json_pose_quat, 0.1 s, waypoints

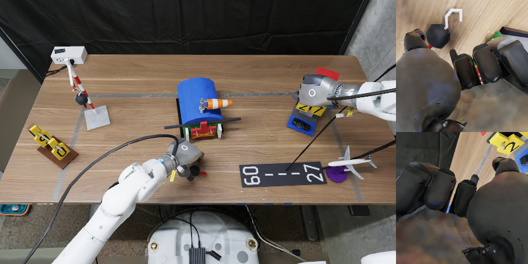R 564 -337 221, 75 -41 -52, -49 -87 -3, 33, tips -82 -142 224, -78 -182 224, -38 -138 130, -17 -140 127, 0 -150 119. L 395 44 38, 6 1 -100, 93 -37 6, 54, tips -62 139 221, -62 204 221, -22 148 125, -2 150 121, 15 159 110. Camera 22 35 869, 53 -1 -85, -2 -100 0
{"right": {"position": [0.564, -0.337, 0.221], "rotation": [0.112, 0.842, -0.230, 0.475], "gripper": 0.033, "thumb": [-0.082, -0.142, 0.224], "index": [-0.078, -0.182, 0.224], "middle": [-0.038, -0.138, 0.130], "ring": [-0.017, -0.140, 0.127], "little": [0.000, -0.150, 0.119]}, "left": {"position": [0.395, 0.044, 0.038], "rotation": [0.015, 0.826, 0.563, 0.027], "gripper": 0.054, "thumb": [-0.062, 0.139, 0.221], "index": [-0.062, 0.204, 0.221], "middle": [-0.022, 0.148, 0.125], "ring": [-0.002, 0.150, 0.121], "little": [0.015, 0.159, 0.110]}}

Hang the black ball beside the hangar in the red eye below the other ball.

{"right": {"position": [0.564, -0.338, 0.221], "rotation": [0.113, 0.845, -0.229, 0.471], "gripper": 0.034, "thumb": [-0.081, -0.143, 0.223], "index": [-0.078, -0.181, 0.224]}, "left": {"position": [0.394, 0.044, 0.022], "rotation": [0.015, 0.825, 0.564, 0.030], "gripper": 0.013, "thumb": [-0.057, 0.149, 0.219], "index": [-0.058, 0.194, 0.221]}}
